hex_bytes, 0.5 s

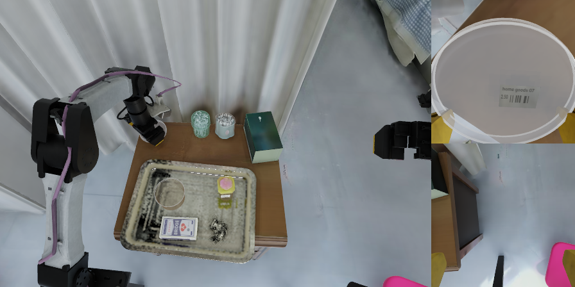R 370 401 241, 4 89 44, 99 1 -11, 94. L -231 683 469, -1 100 -2, 73 -1 -68, 82. Camera 697, 0 85 53, 100 0 0

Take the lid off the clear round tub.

8008008008008008000007F87EF8117F38047EB000
